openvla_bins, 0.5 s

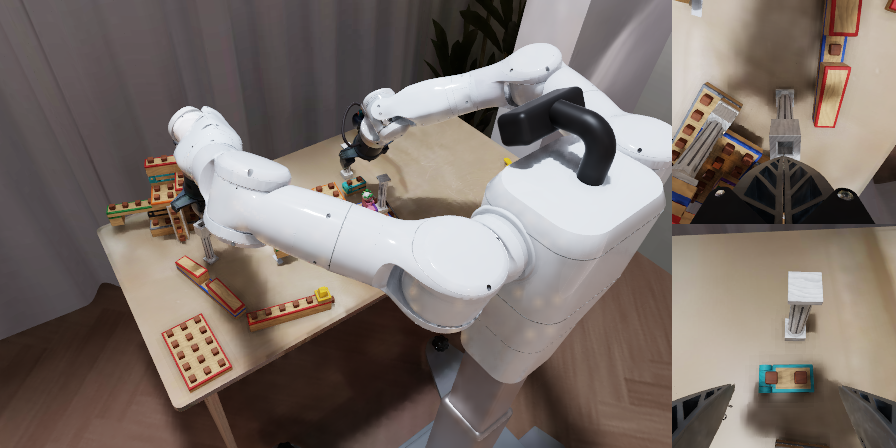R 59 -164 1352, -25 30 92, 88 -34 34, 75. L -306 -26 1126, -20 57 80, -63 54 -55, 0. Camera 957, 0 -70 -71

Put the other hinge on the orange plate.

128 136 142 128 128 128 218 128 128 128 128 128 128 0
